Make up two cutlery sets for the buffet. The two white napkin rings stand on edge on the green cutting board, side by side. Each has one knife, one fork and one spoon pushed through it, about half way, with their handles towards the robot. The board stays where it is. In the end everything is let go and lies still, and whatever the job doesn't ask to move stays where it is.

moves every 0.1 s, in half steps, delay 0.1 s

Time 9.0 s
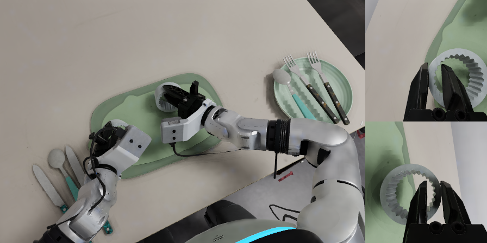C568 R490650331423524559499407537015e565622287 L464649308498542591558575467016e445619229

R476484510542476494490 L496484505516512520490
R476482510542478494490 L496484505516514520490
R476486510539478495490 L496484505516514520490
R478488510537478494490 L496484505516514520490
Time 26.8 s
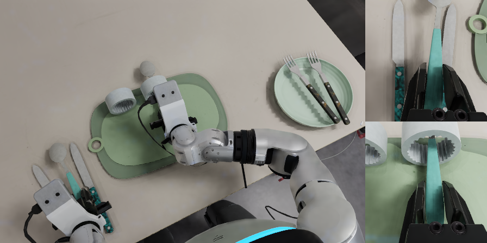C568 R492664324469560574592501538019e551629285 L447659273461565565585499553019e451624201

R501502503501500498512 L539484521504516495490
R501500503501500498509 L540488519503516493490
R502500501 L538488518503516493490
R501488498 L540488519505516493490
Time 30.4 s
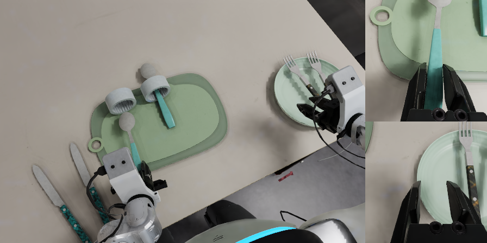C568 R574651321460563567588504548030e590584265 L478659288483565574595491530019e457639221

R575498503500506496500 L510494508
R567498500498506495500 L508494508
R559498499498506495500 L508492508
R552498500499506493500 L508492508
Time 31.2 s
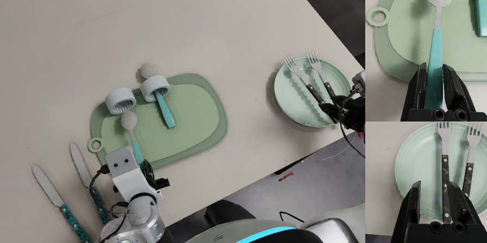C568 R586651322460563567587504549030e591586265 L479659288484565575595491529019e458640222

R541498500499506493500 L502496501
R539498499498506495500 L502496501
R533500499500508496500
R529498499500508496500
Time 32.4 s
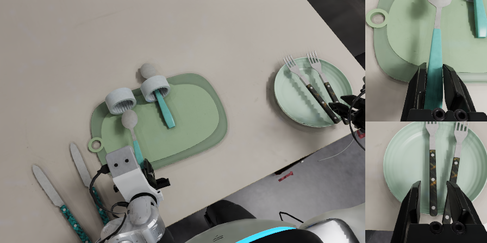C568 R591650322463564567588502547030e591586265 L480658289484564575595490529019e458640222

hold
hold
hold
R496506505 L498502504
R494512508 L496506505
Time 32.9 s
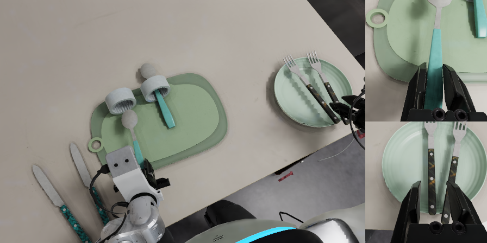C568 R591651322463564567589502546030e592587265 L480658289484564575595490529019e458639222

R486526518 L490508513500502500490
R480538526 L485508520
R480542526 L479506530
R485538524 L477504534
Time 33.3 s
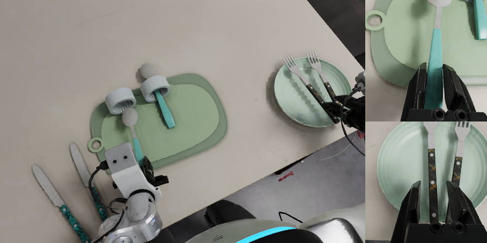C568 R589657325463564568589504545030e593592265 L478659292486564576596489527019e457639224

R491530516 L477504534
R494526510 L479504535
R494516508 L479502535
R492510508 L479502535
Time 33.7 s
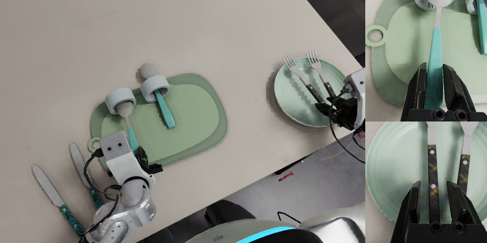C568 R588662327464565567589503545030e594598266 L475659298485563576596490527019e457638228

R493504506 L477502534
R492500503 L479502535
R492498503502496501470 L478502536
R492498503502496501470 L481502540499496502490
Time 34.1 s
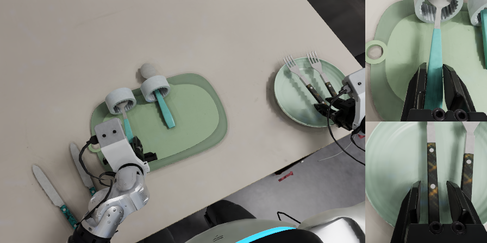C568 R588663327464565567589502545016e594599266 L473659304485564576596490527019e457637233

R492498503502496501484 L483504547501488509490
R492498503502496501489 L485506550503484514490
R493488501502498501489 L482510549503480519490
R497478501500500500489 L477510545503478519490
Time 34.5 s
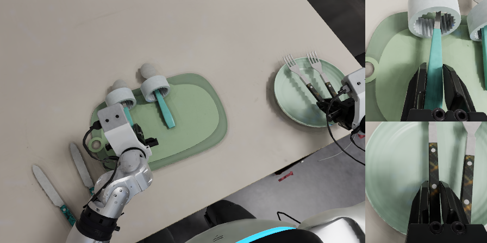C568 R588663327463564567588502547012e594598266 L472661312478562575594494533019e460637239

R486462496499500502490 L480510533502482516490
R480452496498500504490 L482510523502488512490
R452464484497498507490 L486506512503494508490
R430480480495498511490 L491502507502498505490
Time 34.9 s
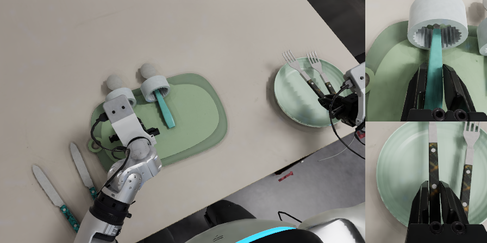C568 R585656326462565566587502548012e593592265 L470663316468561573592500540019e464637243

R435492479495498511490 L493498506
R433494478495498511490 L494498504
R429496477496498509490 L496496505
R423496476495496511490 L496494505
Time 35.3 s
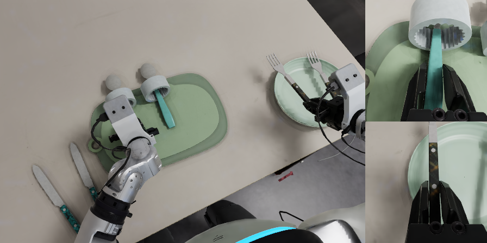C568 R573655322458565563586508550012e592588265 L470664317468560573592500540019e464637243

R419496475495494511490 L496494505504498502514
R419496475496494509490 L497494503504498502513
R420498473494494508490 L498496504502498501510
R418496472496494509490
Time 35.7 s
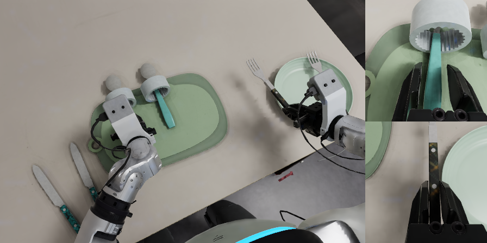C568 R560654318453564560585514551012e592587265 L469663317467559574591501541030e464637244

R417498472494492508490
R418498472496492509490
R417496472494492508490 L501494498
R415496469494492508490 L502488496
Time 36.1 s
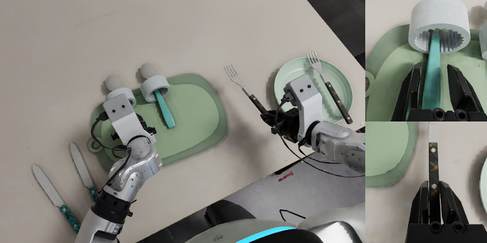C568 R547654314449564558583519552012e592590266 L469663317466559573591501541031e464637244

R417496470496492509490 L502482494
R418496468496492509490 L501474487
R417496470496492509490 L500466480
R422494469497490507490e498574510 L501464477
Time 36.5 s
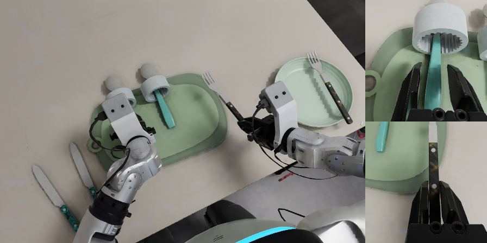C568 R532654310444563554580526554012e592600268 L469658316466558574591502541031e463637243

R423498466498492506490e490582513 L495476459499496497500
R423494468501494503490 L486486440497492497500
R429492472504494502490 L484492439497492497500
R439502466 L483492437497494497500
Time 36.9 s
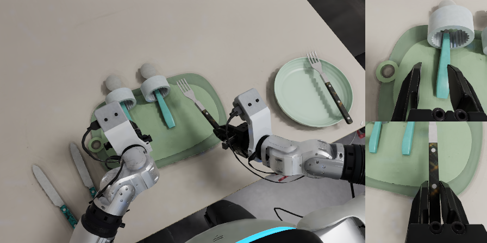C568 R519654305440562551578529555012e589613271 L466655307463559572589502545031e460637238

R440506462 L480498429497492497500
R436502460 L478500428497492497500e490512435
R436504460 L480498429500492496500
R436504460 L474498426499490497500
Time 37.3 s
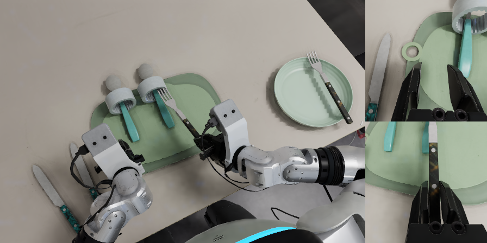C568 R509656299441562551578529555012e581624275 L463655295460561569587501549031e457638227

R439502466 L474498426499490497500
R440502466 L478498428500490496500
R439502466 L477498425500490496500
R442502467 L478498428500490496500
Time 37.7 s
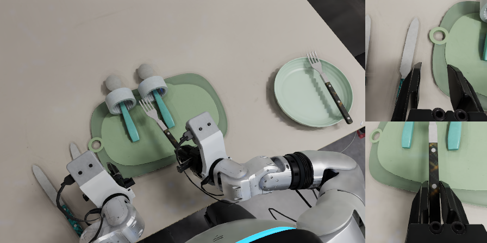C568 R498657294441563551578529555012e570633277 L457655281456562565583502555031e456636214

R456500475 L477498430502490496500
R466496482 L476498427502490496500
R470492483 L473496430500490500500
R478490484503496503490 L475492440502492501500
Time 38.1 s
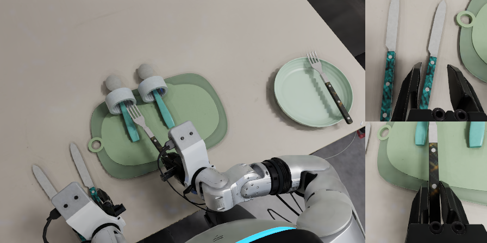C568 R492659291442564551579527555012e563636277 L453656267453565560580501560031e456630199

R486490488502496505490 L479492452502492501500
R489488491502494505490 L482492460502494501500
R489486491502494505490 L487494469
R489486489502494505490e495508491 L494496474503496497500
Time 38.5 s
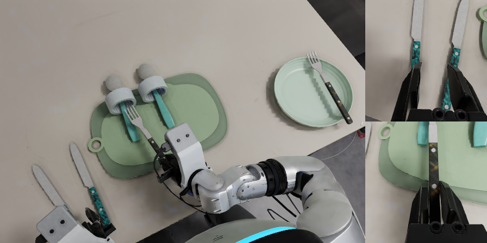C568 R492659291443564552579526555012e561637276 L449655259450564559578503563031e456620191

R489486489500496506490e495508491 L500498478504494495500
R492486494502498505490 L499498482
R494492498 L501502481
R496496498 L500504478500496496500
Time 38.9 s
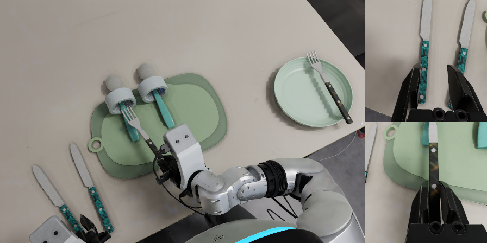C568 R491658290441562551578527557012e561638276 L448655256449564558576501565031e453611190

R497498497 L497500481
L498500484
L500500489
L500500494
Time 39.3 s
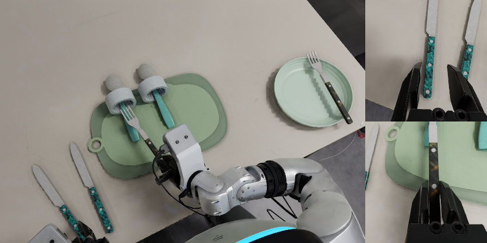C568 R490657290440562551577527557012e561638276 L447655254449563558575500566031e454608188

L502504494
L503506493
L504506491
L505508489
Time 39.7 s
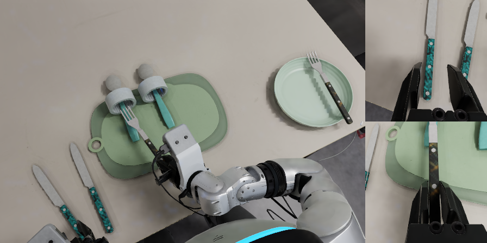C568 R490657290440562551577527557012e561638276 L447655254449563558575500566031e455608188

L503504493
hold
hold
hold
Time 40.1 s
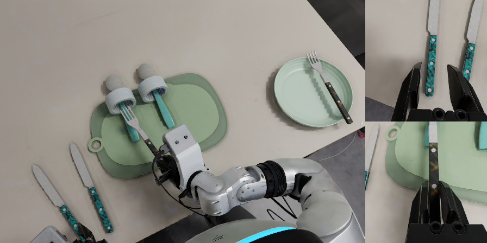C568 R490657290440562551577527557012e561638276 L447655253449564558575500566031e455608188

hold
R500504500 L497506507
R499508502 L493510512
R494512510 L480530518
R487514516 L468548519492500499500
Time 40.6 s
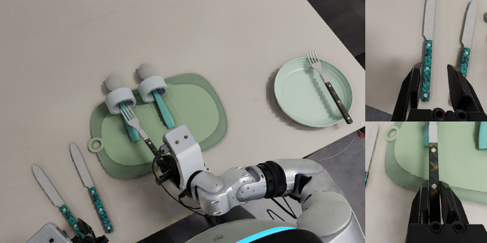C568 R490658290440562551577527557012e560638276 L446656256450562560576499565031e454610190

R481510529 L468556519492500499500
R477504540501502503490 L472558510490498498500
R477502545 L482554501492498499500
R475504544500502500490 L486546496494498500500
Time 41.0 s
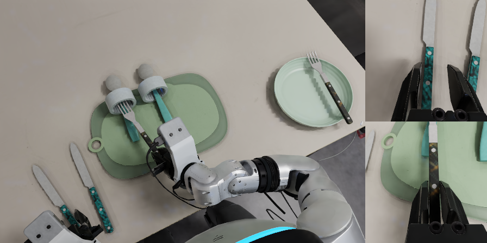C568 R486659296440561553578527557012e558637277 L442663260451564559576499565031e453616192

R473504545505502498490 L491534496
R468504545509504495490 L493522497
R467502549513508490490 L493512497
R465500553517510485490 L493508497
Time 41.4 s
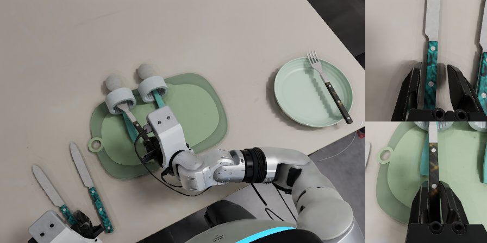C568 R480660304443560556579523556012e552635280 L442667260451564559576499565031e454619193

R469502554518510484490 L494506500497500501470
R471504553517510481490 L494504498497500501470
R476502553514510482490 L494504498497500501484
R477500551514510482490 L494504498499498502489
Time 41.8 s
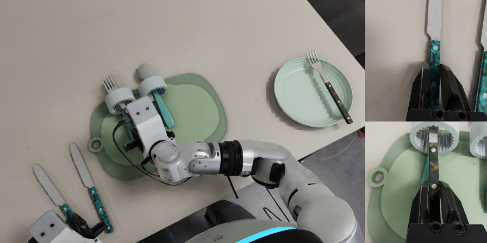C568 R474660312451559564584510554012e542632282 L442668260451564559576499565013e454619193

R484502543512510486490 L494494498499498502489
R489504537511508489490 L494484498497498501489
R494508524509504495490 L500466500498500499490
R496508516509502499490 L504450506
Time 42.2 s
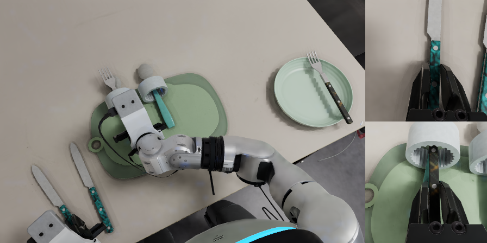C568 R472661317459559569586502550012e536630282 L441666260450565557576501565013e453617193

R496504509510500502490 L513456510504506495490
R498504506508500501490 L517464516507508494490
R498500506 L523476518508510492490
R498496504 L526482522508512492490
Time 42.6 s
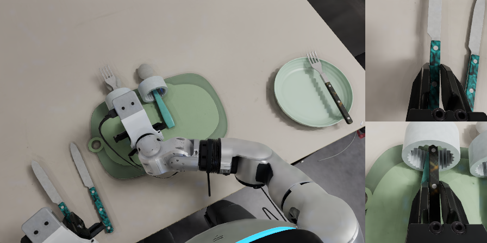C568 R472663318459556571587500550012e535630281 L443660261455565560579498561013e451612193

R498496504502500501514 L528486521506512492490
R498496504502500501512 L528488521506512492490
R498496504502500501508 L528488521506514492490
R499496502 L529490519506514492490e492490510
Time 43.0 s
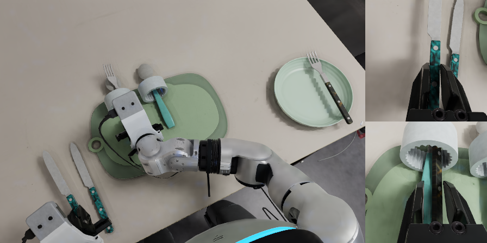C568 R472663318458556572587501550022e535630281 L448658264462566566583493555013e450611194

R500486500 L529488519506514492490
R502476496 L529488519506512490490
R513460490 L529490519506512490490
R527452487 L529488519506514490490
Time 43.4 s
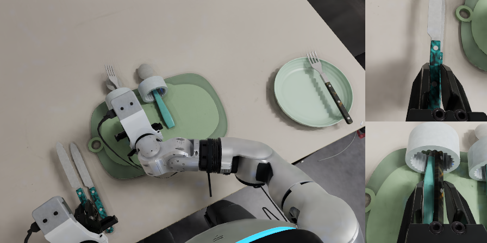C568 R472659318458555573586499550022e537630282 L453656268471565570587487548013e449610196

R548460490496502500500 L528490516504514491490
R565474490493504501500 L526492515503512493490
R564488492493504501500 L520490515505508493490
R566490493495502502500e561514495 L521494513503508493490
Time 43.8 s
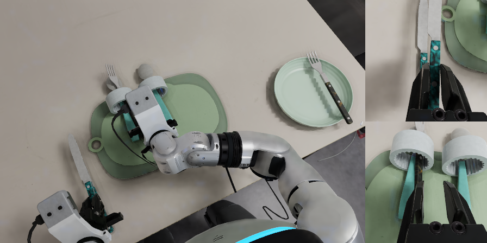C568 R483654318461556573588499548022e546630284 L457655270479564574590483541013e449610197

R570492494e564514492 L521494511503508493490
R576492499495504502500 L521494513503510493490
R576488499 L521494511503510493490
R575492497495504502500 L521494511502510494490
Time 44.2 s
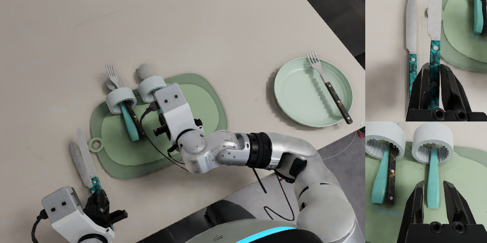C568 R497653318463557573589499546022e559631283 L460654272485564576591479535013e448611198

R577494498 L519494512502508494490
R573494496495502502500 L521494511503508493490
R576492499495504502500 L521494511503508493490
R574492499496504505500 L521494511503508493490
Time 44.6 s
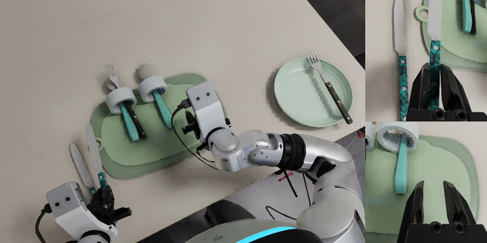C568 R512653318466558574590498543022e572628280 L463653274491563577592476531013e448612199

R576494499496504505500 L523496512502508494490
R576494499496504505500 L522498509502506494490
R575490501497504503500 L522500509
R575490503497504503500 L520502508
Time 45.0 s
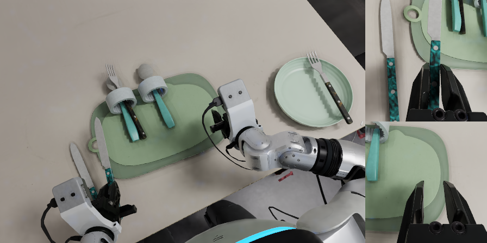C568 R527653318468560573591499541022e585620273 L467653276495562578592473527013e448615201

R575490503498504504500 L520504508
R576490506498504506500 L519506506
R575488508500506504500 L518504508
R576484510500506504500 L518504508
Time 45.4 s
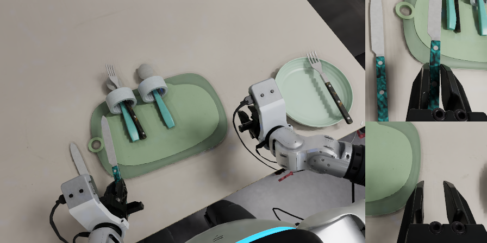C568 R542653318470562572592499539022e593608266 L470654278496562578592472527013e448620203

R577484513500506504500 L518504508
R578484515502506505500e500414480 L518504510
R574480520504506506500e500444474 L520502510
R571472528508506506500 L518504510
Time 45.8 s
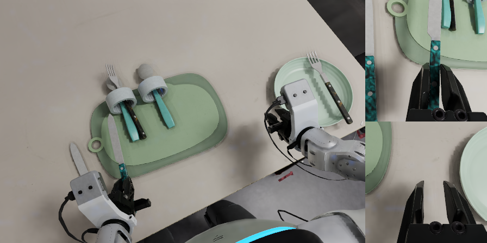C568 R559656315474567569594501535022e596595260 L473654279496562578592472527013e449624206

R568458539513504505500 L518504508
R576466532510504502500 L518504510
R584486516 L518504510
R589492511500504496505 L516504509
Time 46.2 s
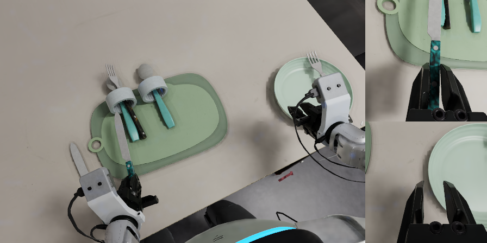C568 R570651320472562573594503533022e598595252 L477655281496562578592472527013e451629209

R592494508498506495505 L516504509
R593496506498506495500 L516502509
R565496506500506496500 L510500506
R561498504500506496500 L507500505
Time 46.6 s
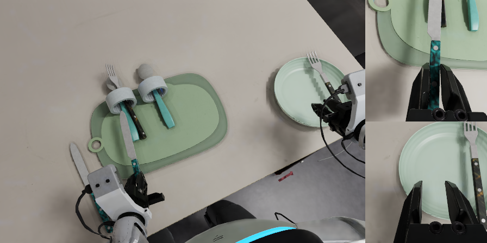C568 R583650321475563574595502531026e599595249 L479657282496563578592473527013e452632211

R558498502499506497500 L507498505
R564498503497506497500 L507498505
R556498502497506497500 L507496505
R548500500497506497500 L505496504
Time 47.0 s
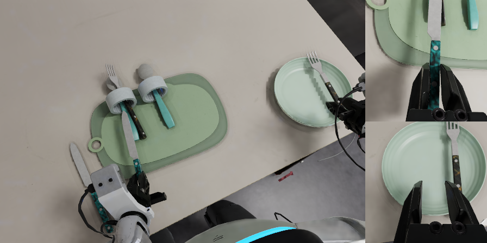C568 R591650321476563574595502530026e599595248 L480657282496563578592473527013e453633211

R539500499499506497500 L505496504
R533500499 L503496503
R530500500 L503494503
R530500500 L503496503
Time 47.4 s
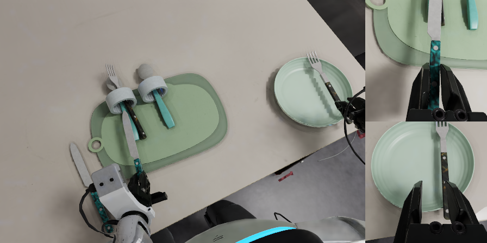C568 R595650321476563574596502529026e599595249 L480657282496562578593473527013e453633212

R530500500 L503498503
R530498500 L502498501
R526498500
R520498500
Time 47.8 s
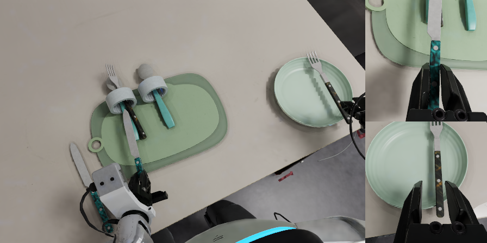C568 R598650321476563574596502529026e599596249 L480657282496562578593473526013e453633212

R513500499
R513498501
R513498501
R513498501
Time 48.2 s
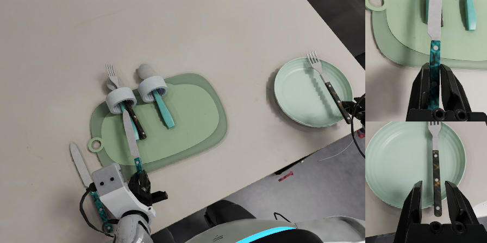C568 R598650322477563574596502529026e599596249 L480657282496562578593473526013e453633212

R509498499
R506498500
hold
hold
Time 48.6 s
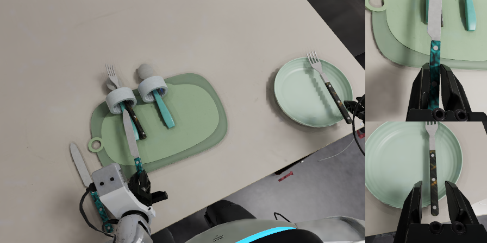C568 R599650322478564574596501528026e598595249 L480656282496562578593473526013e453633212

hold
hold
R498506506 L500502504
R498514510 L499502508
R498532516497498501500 L493504521
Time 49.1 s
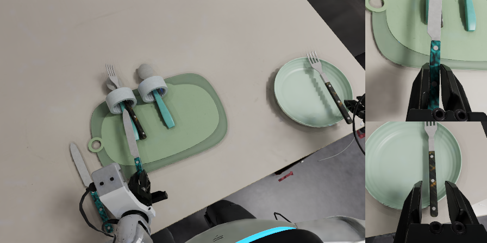C568 R599650323477563574596501528026e598597251 L480656283496561579593473526013e453633213

R498546521 L489508530500502500490
R501554518494498498500 L484508539
R507564505491498496500 L480508542
R509560493492498494500 L481506546499498502490
